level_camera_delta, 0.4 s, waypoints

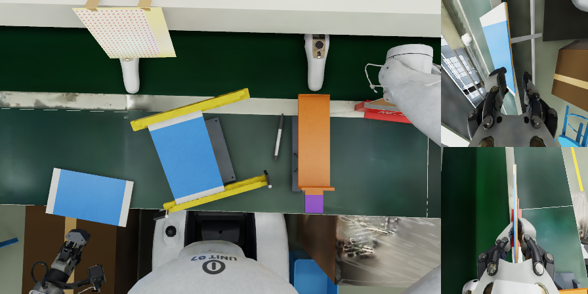R 533 754 134, 76 64 -7, -10 0 -100, 6. L -420 930 -241, 24 65 72, -16 76 -63, 30. Camera 962, -1 100 3, 100 1 0

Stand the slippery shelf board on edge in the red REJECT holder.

R505507496501502508494 L500500500500500500499
